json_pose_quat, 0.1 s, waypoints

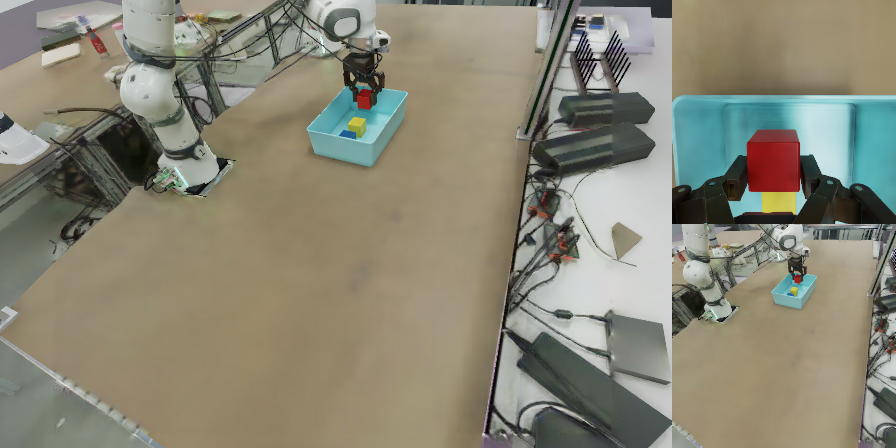R 438 460 90, -2 3 -100, 100 -3 -2, 51. Camera 886 -596 734, -35 56 -75, 90 41 -11
{"arm": {"position": [0.438, 0.460, 0.090], "rotation": [0.019, -0.718, -0.695, -0.002], "gripper": 0.051}}

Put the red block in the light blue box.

{"arm": {"position": [0.441, 0.463, 0.041], "rotation": [0.000, -0.729, -0.685, 0.000], "gripper": 0.010}}
